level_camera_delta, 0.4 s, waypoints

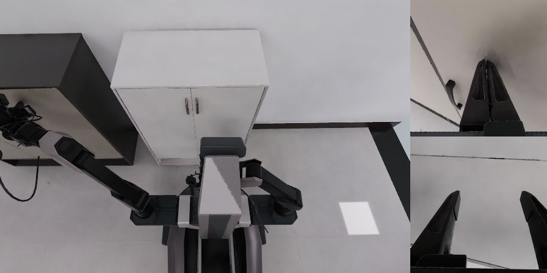R -19 957 364, -35 25 90, -3 -97 25, 59. L -755 686 505, -44 25 86, 89 0 45, 0. Camera 1080, 0 89 46, 100 0 0

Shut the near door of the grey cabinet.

R500500500500500500501 L499513505497501495500
